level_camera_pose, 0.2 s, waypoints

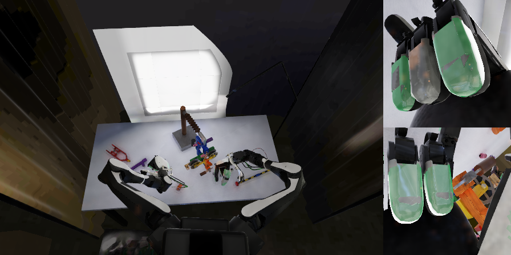R 168 1252 469, -71 18 -68, 42 -67 -62, 49, tips 43 114 76, 49 39 82, 24 79 11, 36 79 -5, 51 78 -21. L -229 1234 515, -34 94 0, -1 0 100, 35, tips 20 -107 68, 22 -43 71, 16 -78 7, 32 -76 -5, 50 -74 -17. Camera 1306, 0 83 56, 100 0 0
R542813367429518432542433438049t500500500i500500500m500500500r500500500l500500500 L443809379466594500499500600035t500500500i500500500m500500500r500500500l500500500

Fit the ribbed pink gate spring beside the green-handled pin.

R542813367429518432542433438055t500499500 L447813382464593499498500600041
